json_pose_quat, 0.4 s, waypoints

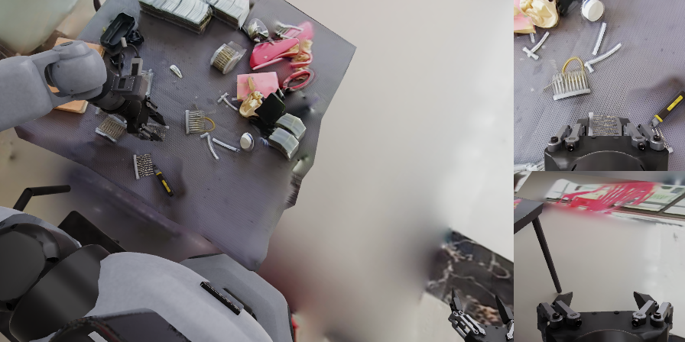R 406 -402 99, 72 38 -58, 45 -89 -3, 90. L 302 378 50, 15 -26 -95, -88 -48 0, 40. Camera 148 -28 970, 22 16 -96, 59 -80 0
{"right": {"position": [0.406, -0.402, 0.099], "rotation": [0.119, -0.867, -0.201, -0.440], "gripper": 0.090}, "left": {"position": [0.302, 0.378, 0.050], "rotation": [0.075, 0.851, -0.503, 0.131], "gripper": 0.040}}

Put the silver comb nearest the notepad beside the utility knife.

{"right": {"position": [0.373, -0.275, 0.093], "rotation": [0.163, -0.844, -0.312, -0.405], "gripper": 0.080}, "left": {"position": [0.285, 0.261, 0.043], "rotation": [0.102, 0.731, -0.666, 0.111], "gripper": 0.028}}
